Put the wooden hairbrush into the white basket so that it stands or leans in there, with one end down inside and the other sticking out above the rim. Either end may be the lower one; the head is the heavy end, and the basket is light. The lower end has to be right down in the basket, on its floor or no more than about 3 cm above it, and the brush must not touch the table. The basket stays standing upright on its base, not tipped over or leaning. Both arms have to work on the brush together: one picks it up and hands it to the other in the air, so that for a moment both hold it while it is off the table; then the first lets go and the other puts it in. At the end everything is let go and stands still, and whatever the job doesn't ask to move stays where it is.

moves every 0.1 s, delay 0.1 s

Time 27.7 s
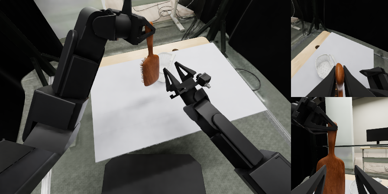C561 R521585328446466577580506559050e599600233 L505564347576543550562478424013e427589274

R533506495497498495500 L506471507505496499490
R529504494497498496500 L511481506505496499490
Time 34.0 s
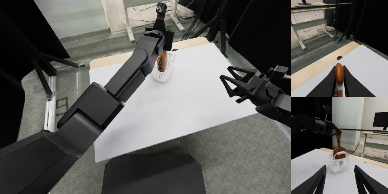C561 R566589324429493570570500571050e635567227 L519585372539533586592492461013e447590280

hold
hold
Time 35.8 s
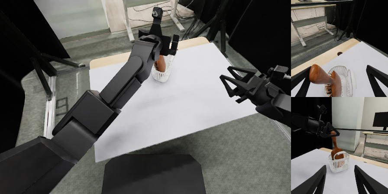C561 R566589324429493570570500571050e635567227 L516585365538535585592492462098e443593275

L488472470503501499500
L492480478
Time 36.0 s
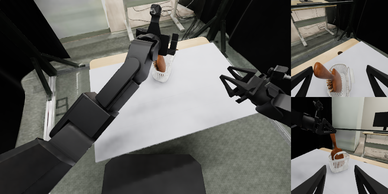C561 R566589324429493570570500571050e635567227 L513581360538535585592492462098e441593274

L490472473
L485463464
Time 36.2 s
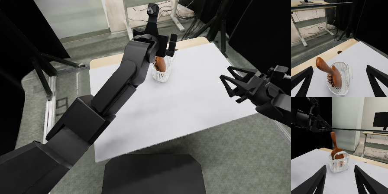C561 R566589324429493570570500571050e635567227 L512579356538536585592492462098e439594272

L490467472504502498500
L498479487504502498500
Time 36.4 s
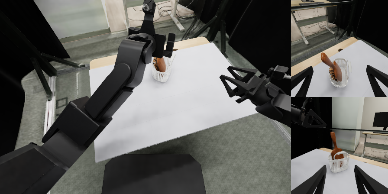C561 R566589324429493570570500571050e635567227 L509573350538536585592492462098e437594271

L500494496
L499497498
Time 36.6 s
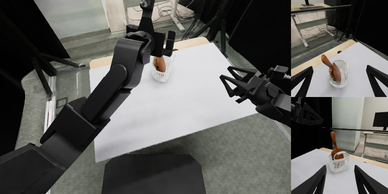C561 R566589324429493570570500571050e635567227 L509571349539534586592492461098e436594271

L500496498
L499496498
L499497498
L499497499
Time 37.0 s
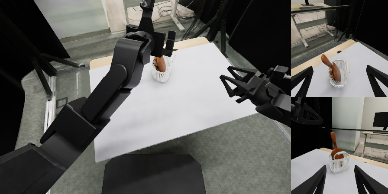C561 R566589324429493570570500571050e635567227 L509570349539534586592492461098e436594271

hold
hold
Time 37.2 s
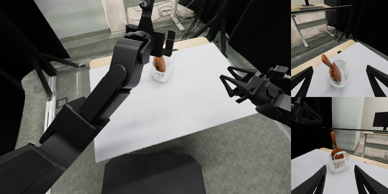C561 R566589324429493570570500571050e635567227 L508570349539533586592492461098e436594271

hold
hold
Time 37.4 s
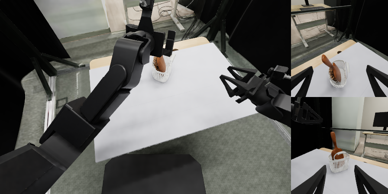C561 R566589324429493570570500571050e635567227 L508570348539533586592492461098e436594271

hold
hold
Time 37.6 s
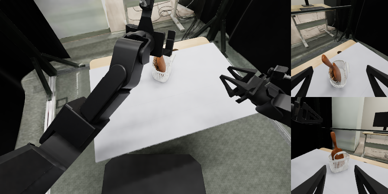C561 R566589324429493570570500571050e635567227 L508570348539533586592492461098e436594271

hold
hold
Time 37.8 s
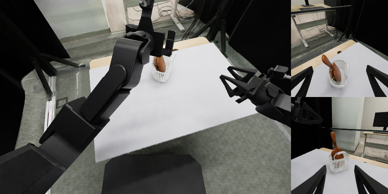C561 R566589324429493570570500571050e635567227 L508570348539533586592492461098e436594271

hold
hold
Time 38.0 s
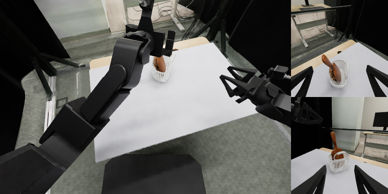C561 R566589324429493570570500571050e635567227 L508570348539533586592492461098e436594271

hold
hold
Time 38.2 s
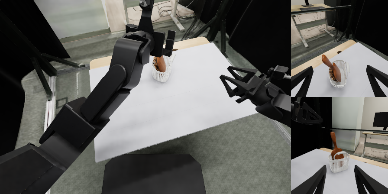C561 R566589324429493570570500571050e635567227 L508570348539533586592492461098e436594271

done
